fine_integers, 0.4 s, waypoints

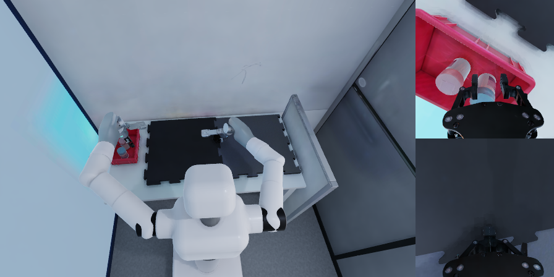R 625 -64 42, 33 36 -87, 92 7 38, 0. L 548 453 126, 21 -2 -98, -82 -55 -16, 32. Camera -196 26 1246, 56 -3 -83, -4 -100 1
62489,-6370,4207,19799,22890,7884,0,54758,45287,12585,-26790,14485,-2916,3237

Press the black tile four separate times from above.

63151,-6157,2671,19762,22781,8654,0,53351,52485,12623,-29297,7633,-6167,3270
